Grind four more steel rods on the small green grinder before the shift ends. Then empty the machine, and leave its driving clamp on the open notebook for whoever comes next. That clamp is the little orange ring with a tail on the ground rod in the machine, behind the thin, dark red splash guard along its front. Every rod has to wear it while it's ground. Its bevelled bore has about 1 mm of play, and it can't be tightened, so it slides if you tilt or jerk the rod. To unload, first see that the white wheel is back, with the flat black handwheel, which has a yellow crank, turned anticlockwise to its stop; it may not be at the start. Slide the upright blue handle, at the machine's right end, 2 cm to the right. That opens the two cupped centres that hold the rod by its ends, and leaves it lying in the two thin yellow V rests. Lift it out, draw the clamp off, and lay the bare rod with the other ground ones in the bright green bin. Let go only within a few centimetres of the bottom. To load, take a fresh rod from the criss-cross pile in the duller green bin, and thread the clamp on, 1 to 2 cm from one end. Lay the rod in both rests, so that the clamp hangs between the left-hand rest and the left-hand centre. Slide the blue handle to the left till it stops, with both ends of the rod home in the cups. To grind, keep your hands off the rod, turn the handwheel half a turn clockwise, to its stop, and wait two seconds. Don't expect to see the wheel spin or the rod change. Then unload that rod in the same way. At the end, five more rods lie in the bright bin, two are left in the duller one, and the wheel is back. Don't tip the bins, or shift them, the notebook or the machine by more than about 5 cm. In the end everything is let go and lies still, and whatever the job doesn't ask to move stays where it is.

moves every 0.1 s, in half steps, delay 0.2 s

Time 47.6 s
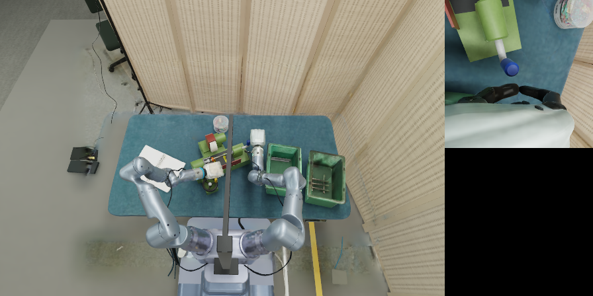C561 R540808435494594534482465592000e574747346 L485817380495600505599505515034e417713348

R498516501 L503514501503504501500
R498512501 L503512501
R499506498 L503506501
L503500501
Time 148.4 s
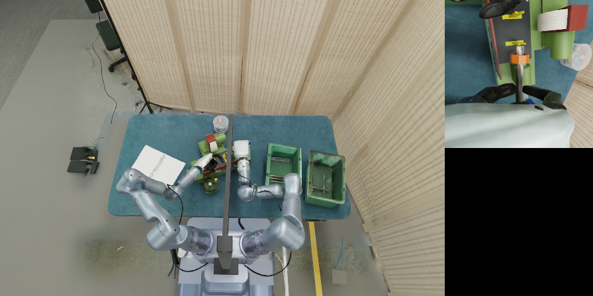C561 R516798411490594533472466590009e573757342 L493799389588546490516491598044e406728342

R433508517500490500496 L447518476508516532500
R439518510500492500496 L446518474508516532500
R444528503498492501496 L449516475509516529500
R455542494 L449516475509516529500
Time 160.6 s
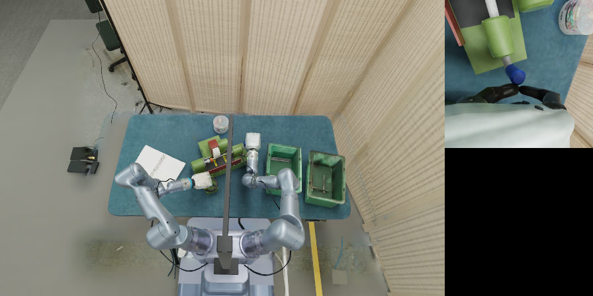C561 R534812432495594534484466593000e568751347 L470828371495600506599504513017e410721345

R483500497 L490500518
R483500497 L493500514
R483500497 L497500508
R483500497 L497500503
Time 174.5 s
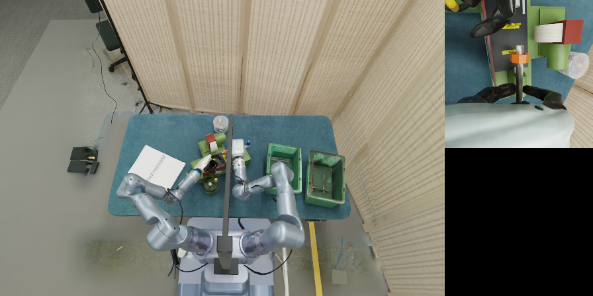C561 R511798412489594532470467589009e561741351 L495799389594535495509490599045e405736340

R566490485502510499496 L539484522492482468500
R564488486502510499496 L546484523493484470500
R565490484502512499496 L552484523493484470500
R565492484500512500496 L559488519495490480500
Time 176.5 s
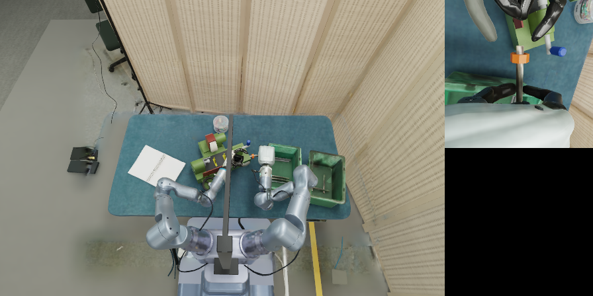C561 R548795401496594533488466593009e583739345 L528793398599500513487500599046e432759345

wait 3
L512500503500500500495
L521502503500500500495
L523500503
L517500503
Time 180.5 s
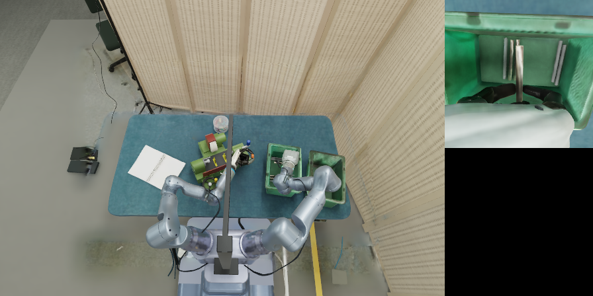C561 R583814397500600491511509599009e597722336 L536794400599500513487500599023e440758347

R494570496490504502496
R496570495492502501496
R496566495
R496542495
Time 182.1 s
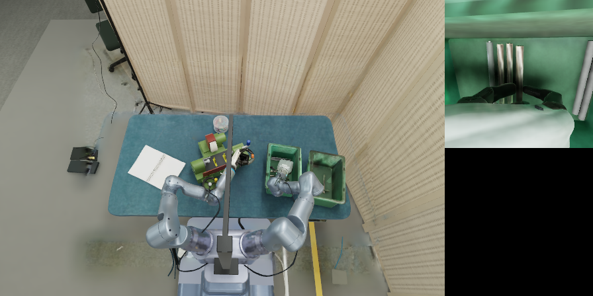C561 R582845397498598482515518597009e590745339 L536794400599500513487500599023e440758347

R497502497
R497502497
R497502497
R497502497
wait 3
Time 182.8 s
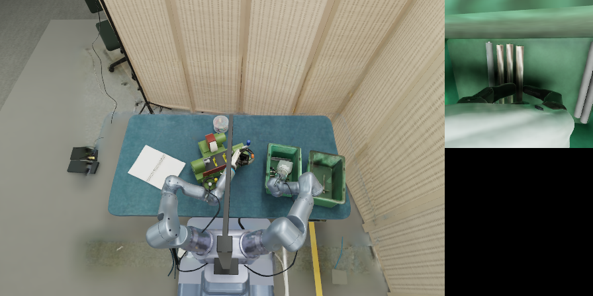C561 R582846396498598482515518597009e589746339 L536794400599500513487500599023e440758347

hold
R500500500500500500517
R500500500500500500517
R500500500500500500507
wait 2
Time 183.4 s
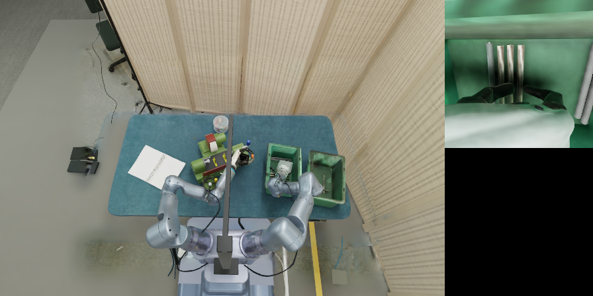C561 R582846396497598482515518597014e589746339 L536794400599500513487500599023e440758347

hold
R500484500
R500470500
R504434505
R502408504
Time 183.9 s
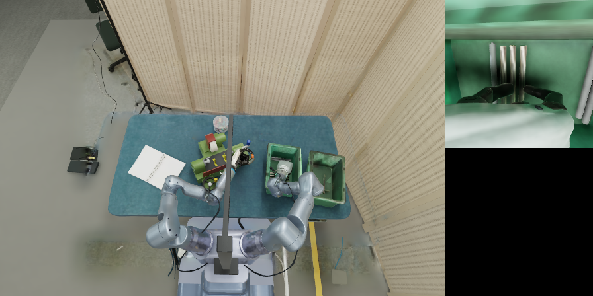C561 R582845396497598481515519597014e590745339 L536794400599500513487500599023e440758347

R503392507
R502390505
R506392504
R505396502
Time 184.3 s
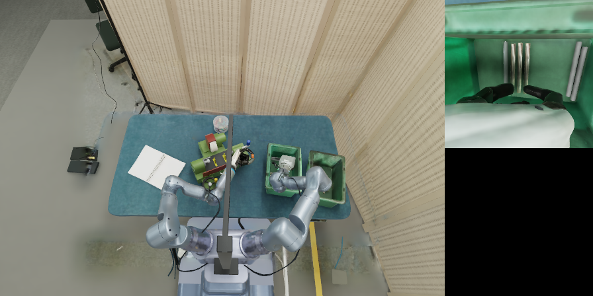C561 R582826396498598481515519597014e594729339 L536794400599500513487500599022e440758347

R519422494
R530448489498502501500
R547478478494504501500
R555494475495504502500
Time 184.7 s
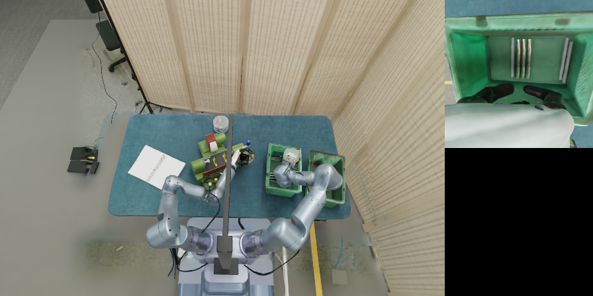C561 R583808396498598482514518597014e596714335 L536794400599500513487500599023e440758347

R561502470495504502500
R562502472494502501500
R561500475494502501500
R561500475
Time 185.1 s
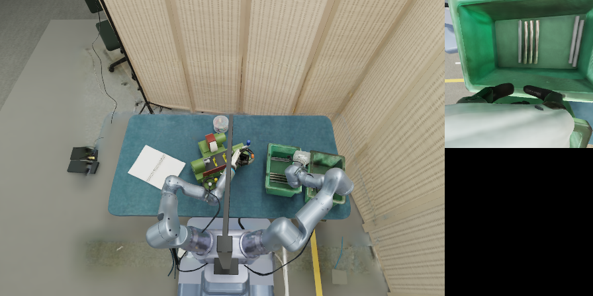C561 R596806390496597478517523596014e601707327 L536794400599500513487500599022e440758347

R563500474496504502500
R563502474494504501500
R563500474494504501500
R560500473495504502500
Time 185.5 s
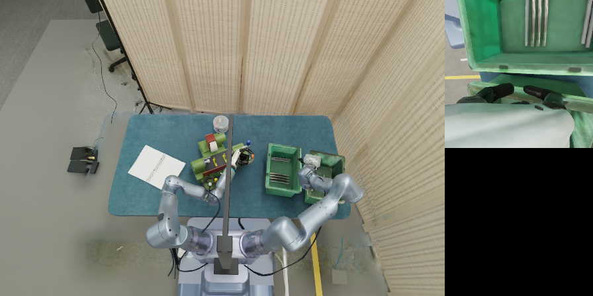C561 R608806384495596474519526595014e605704320 L536794400599500513487500599022e440758347

R563500474
R563500474496502500500
R558502474494502501500
R549500478496504502500
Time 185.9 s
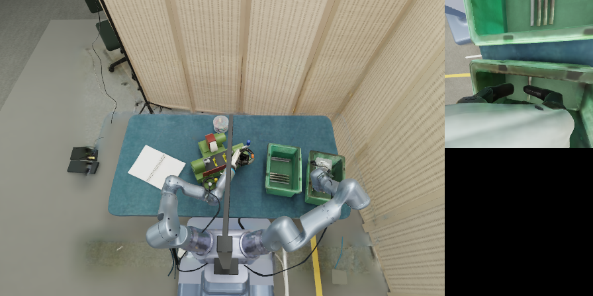C561 R621807379494595471520530593014e607701314 L536794400599500513487500599022e440758347

R536500482
R529506487498502501500
R526510490
R524510489497500499500
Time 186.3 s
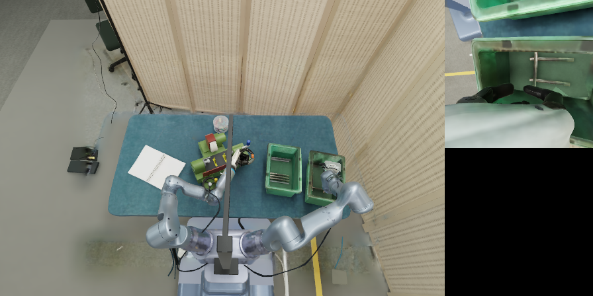C561 R630807375492595469522532592014e608700311 L536794400599500513487500599022e440758347

R516508493
R508504499
R504508498
R503512501498500501500
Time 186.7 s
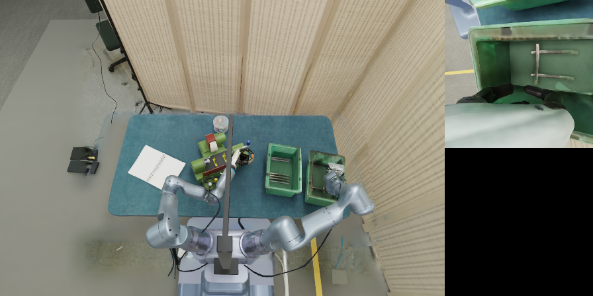C561 R634809373493594467522534592014e609702310 L536794400599500513487500599022e440758347

R504514500
R503512501
R502512499
R503506501
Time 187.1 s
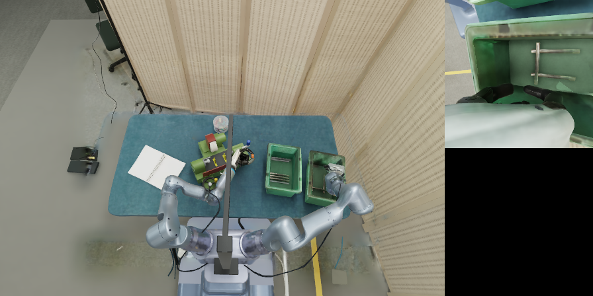C561 R635811372493594466522534591014e609703310 L536794400599500513487500599022e440758347

hold
hold
hold
hold
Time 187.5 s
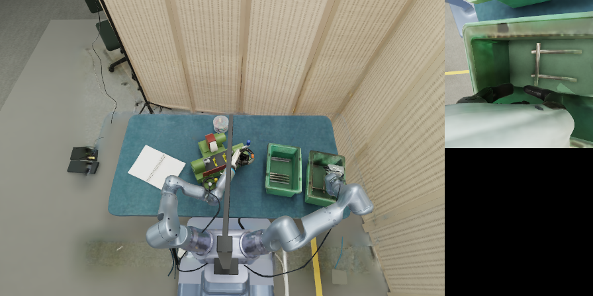C561 R635813372492594466522535591014e610705311 L536794400599500513487500599022e440758347

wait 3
R500512500
R500524500
R499544498
R500558500
R498564496
R499564498
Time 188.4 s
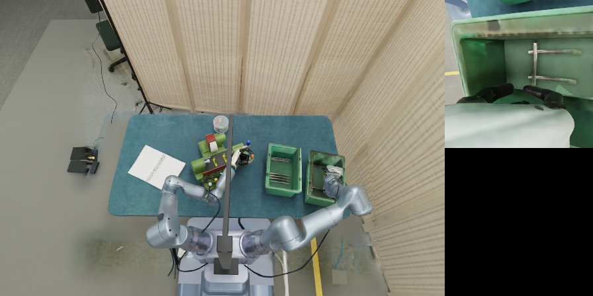C561 R636817373493594467522534591014e612709311 L536794400599500513487500599022e440758347

R500564500
R497564499
R497538499
R497532499
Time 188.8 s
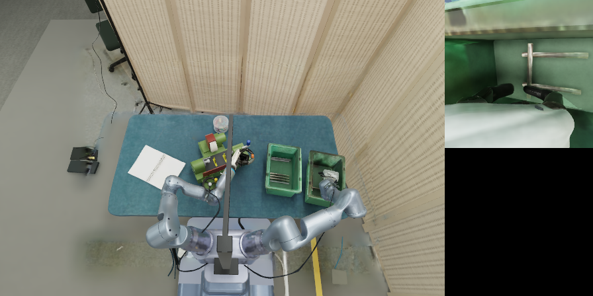C561 R636832373492594467522534591014e614723312 L536794400599500513487500599022e440758347

R501534502
R497538497
R497522499
R498516501
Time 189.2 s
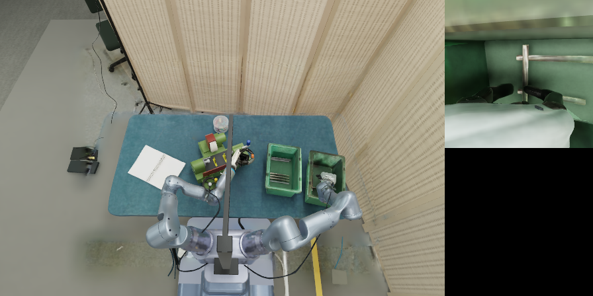C561 R636840372493594466523534591014e614730312 L536794400599500513487500599022e440758347

R498518501
R497518499
R497516499
R500510500
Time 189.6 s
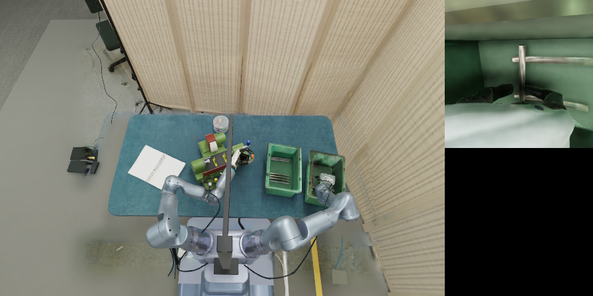C561 R636844372493594466523534591014e614735312 L536794400599500513487500599022e440758347

R498512501
R498514501
R497514499
R497508499
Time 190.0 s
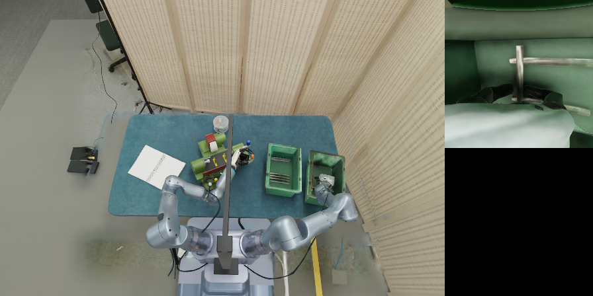C561 R636846372493594466523534591014e614737312 L536794400599500513487500599022e440758347

R498504501501500502482
R498500501501500502482
R500500500500500500495
R498500501500500500495
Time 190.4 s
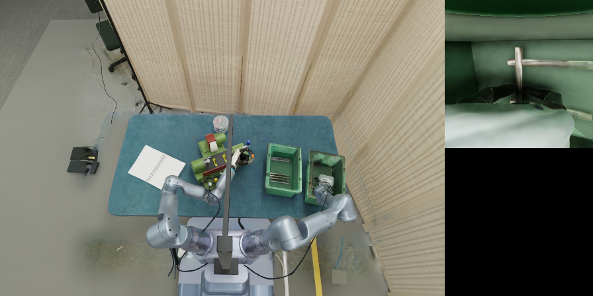C561 R636848372492594467522534591009e613739312 L536794400599500513487500599022e440758347

hold
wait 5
R500484500
R500466500
R505430502
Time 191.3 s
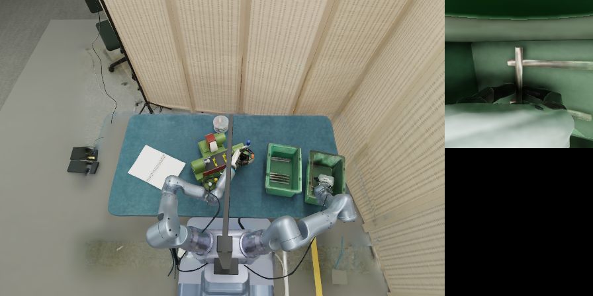C561 R635847372492594467522534591009e613737312 L536794400599500513487500599022e440758347

R506404499
R508390503
R507388501
R503388501
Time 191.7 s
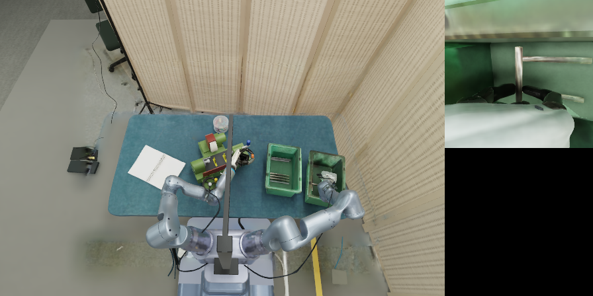C561 R635832372492594467522534591009e614723312 L536794400599500513487500599022e440758347

R501388502
R486412508504498500496
R473434517511496500496
R453466522513492500496
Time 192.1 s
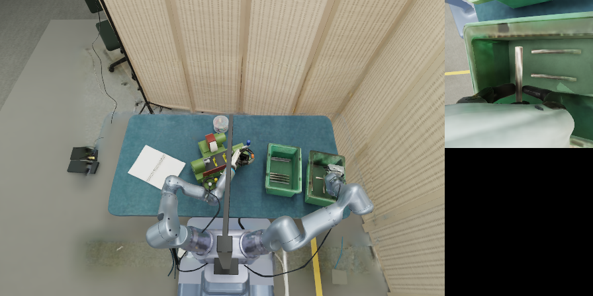C561 R635810372492594467522534591009e610703310 L536794400599500513487500599022e440758347

R449480528516490497496
R444490527516490497496
R443490528519490498496
R443490528519492498496
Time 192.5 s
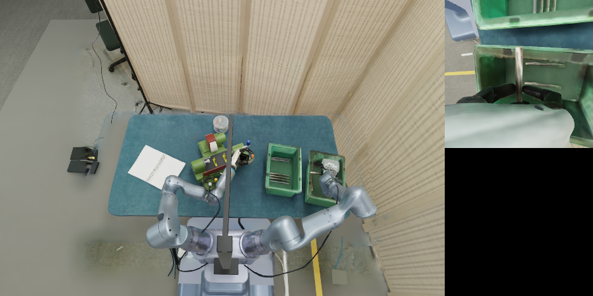C561 R624803377494597477517524595009e609700307 L536794400599500513487500599022e440758347

R443490528519492498496e506522513
R442488531519490498496
R442488531518488496496
R440490532519490498496
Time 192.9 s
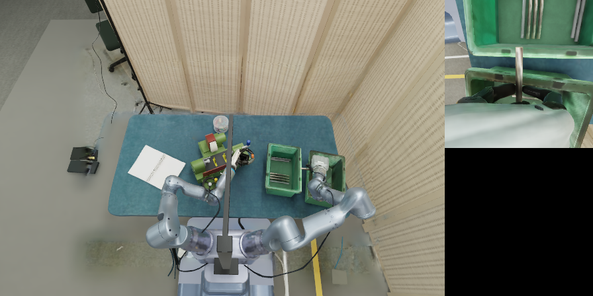C561 R612801383495599490512511599009e611705308 L536794400599500513487500599022e440758347

R440490532519490498496
R439488530519490498496
R439488530520492500496
R437488531520492500496
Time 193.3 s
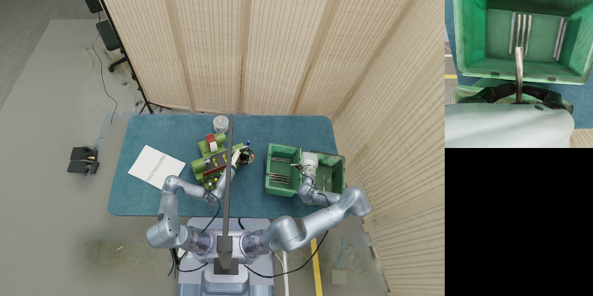C561 R600799389497600502504498600009e612713311 L536794400599500513487500599022e440758347

R437488531519490498496
R437488531519490498496
R439490530520490500496
R439490530520490500496
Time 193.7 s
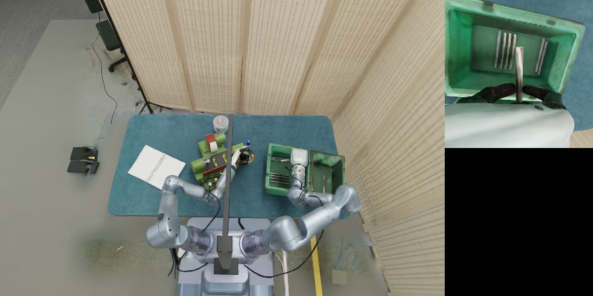C561 R587797395498599516498484599009e612724317 L536794400599500513487500599022e440758347

R441490529519490498496
R437490526517492499496
R439490521513494500496
R462494513507496501496
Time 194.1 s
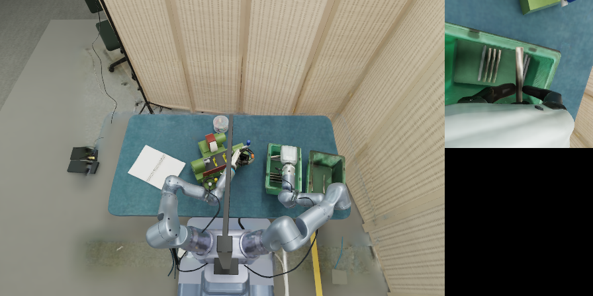C561 R574795401497596528491471595009e608735323 L536794400599500513487500599022e440758347

R471496504
R470498501504500498496
R462498499
R471498500
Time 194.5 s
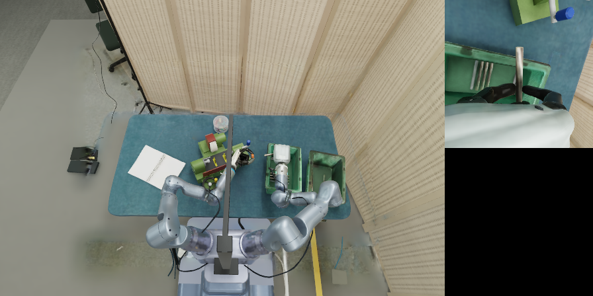C561 R567795403497595532489468594008e605740327 L536794400599500513487500599022e440758347

R485498500
R487498500
R487498500
R482498499
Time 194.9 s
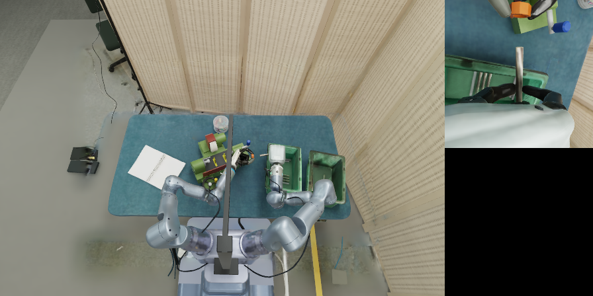C561 R561795403496594533488466593008e601744330 L536794400599500513487500599022e440758347

R484498499
R484498499
R487498500
R491498500
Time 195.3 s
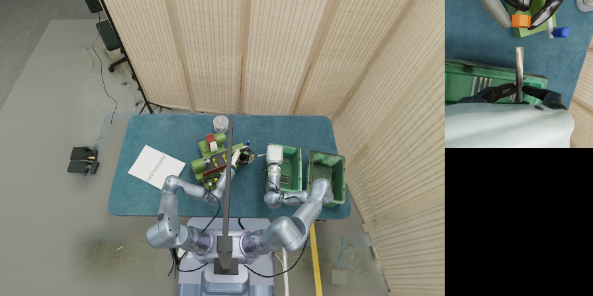C561 R558795402496594533488466593008e599745331 L536794400599500513487500599022e440758347

hold
hold
hold
R494498501
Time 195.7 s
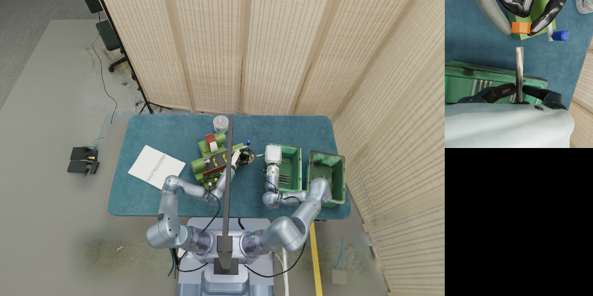C561 R556795402496594533488466593008e598746332 L536794400599500513487500599022e440758347

R488500499
R484500499
R485500500
R491498500
R493498499
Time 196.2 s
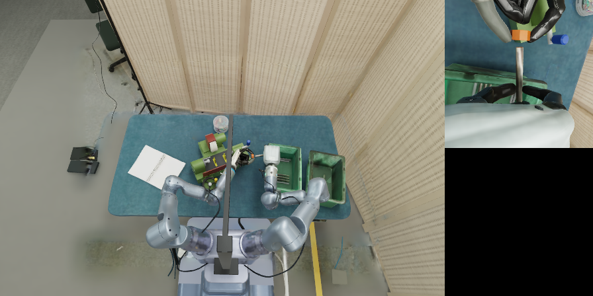C561 R554795402496594533488466593008e596748333 L536794400599500513487500599022e440758347

R491500500
R484500499
R487500500
R491500500
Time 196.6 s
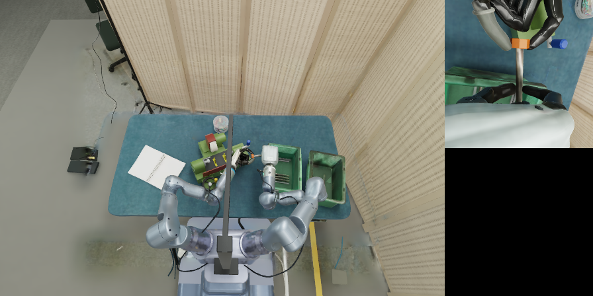C561 R552794401496594533488466593008e595749334 L536794400599500513487500599022e440758347

R488500499
R487500500
R489500500
R491500500
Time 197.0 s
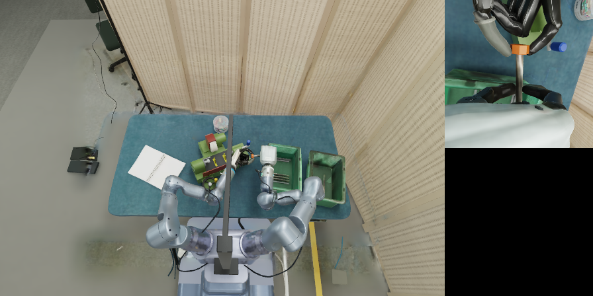C561 R549794401496594534488466593008e592750335 L536794400599500513487500599022e440758347

R489500500
R491500500
hold
hold
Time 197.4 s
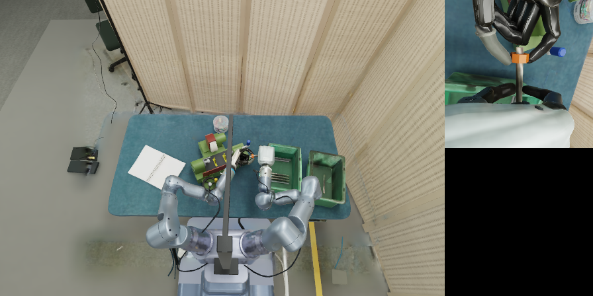C561 R547794401496594534488466593008e591751336 L536794400599500513487500599022e440758347

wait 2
L500500500500500500534
L500500500500500500534
L500500500500500500522
L500500500500500500506
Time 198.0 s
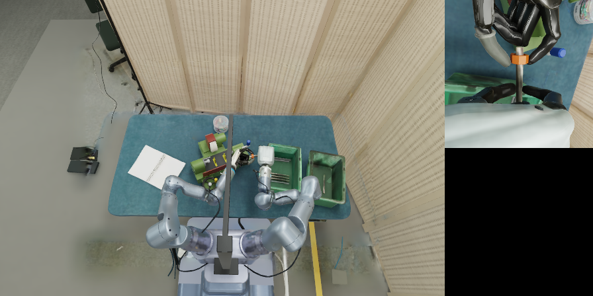C561 R547794401496594534488466593008e590751336 L536794400599500513487500599033e440758347

hold
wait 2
L491500500
L482500499
L462502498
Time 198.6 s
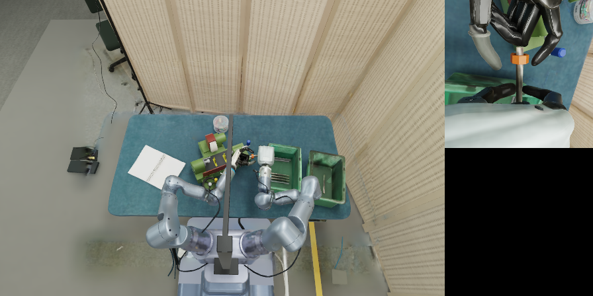C561 R547794401496594534488466593008e590751337 L536794400599500513487500599044e440758347

L447502494
R496502502 L436502494499500503500
R491502504 L436502494500502504500
R471502509500494500496 L436504494500506511500
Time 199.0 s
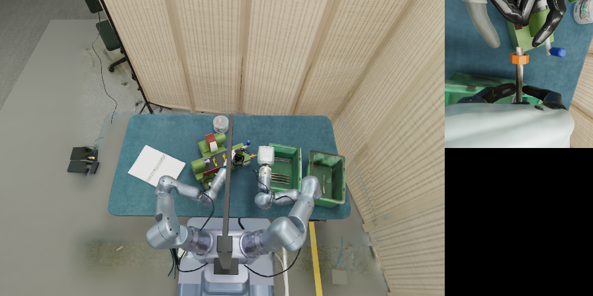C561 R547794401496594534488466593008e590751337 L528793398599500512488500599044e432757346

R456504514500492500496 L437506491499510516500
R441506516501490502496 L437506491501512522500
R436506518501488502496 L440510488501514526500
R434508519500488500496 L442514483503514527500
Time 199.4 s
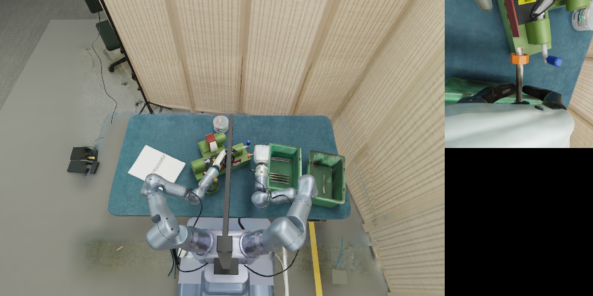C561 R541795403495594534485466593008e586752339 L515794397599508507493499600044e420749346

R434508519500488500496 L444518477506516528500
R432508520498488501496 L445520475507516530500
R434506519498488501496 L445518476510516531500
R433506517500488500496 L447518476509516529500
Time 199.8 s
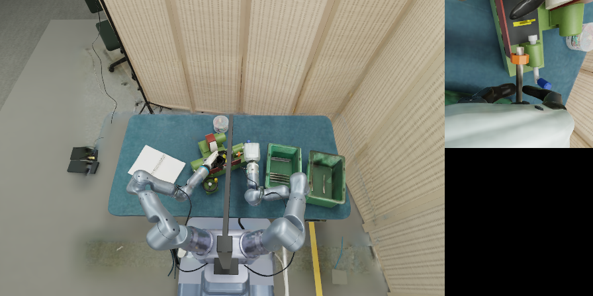C561 R528797407492594533478466591008e579753342 L503796393596528497505495600044e411737344

R434508519500488500496 L447520476509516529500
R434508519500488500496 L447520476510516531500
R434506519501490502496 L447518476510516531500
R433506517499488503496 L447518476507516530500
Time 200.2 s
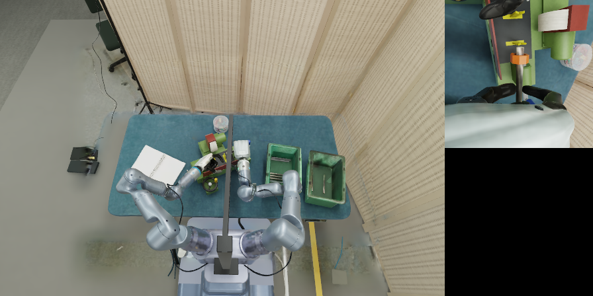C561 R514798412490594533470466589008e571753345 L492800388586549488519490598044e406727342

R433508517498488501496 L447518476507516530500
R440518512500492500496 L447518476509516529500
R444528501500492500496 L447516476509516529500
R455542492 L446518474510516531500
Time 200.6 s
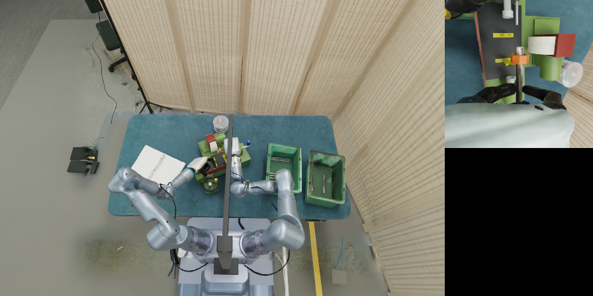C561 R502800416487594532465466587008e563754346 L481804383572568483532490594044e403718339

R466548489 L450516477509514529500
R478534490 L472508486505508515500
R487528495 L476506491504506514500
R493532499 L470510487505508515500
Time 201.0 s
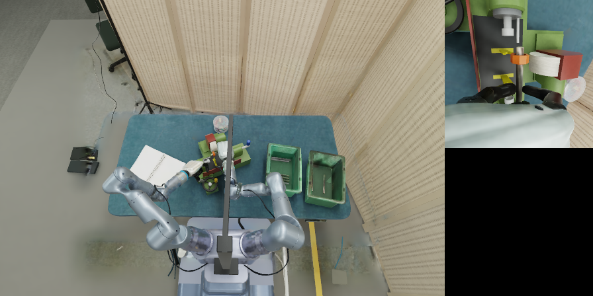C561 R494808415486594531462466586008e555759345 L472807378555581481544492589044e402712337

R493536494e479504497 L471508489504508514500
R494526496e480498500 L476508491504506514500
R497512499 L489504494501502508500
R499512498 L491502495500502504500
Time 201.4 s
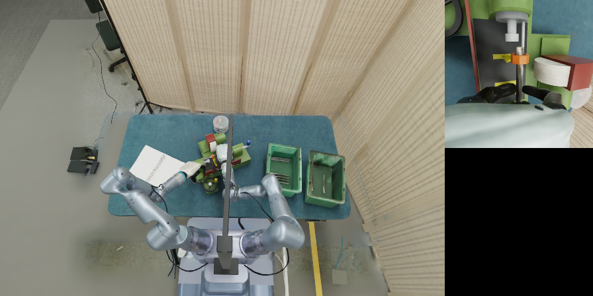C561 R492814414486594531462466586008e552761343 L466809376545587480550494586044e402710336

R499514498 L488502497502504505500
R497516499 L487504495503504507500
R500516500 L485504496503502507500
R500516500e486494502 L488504497501502506500
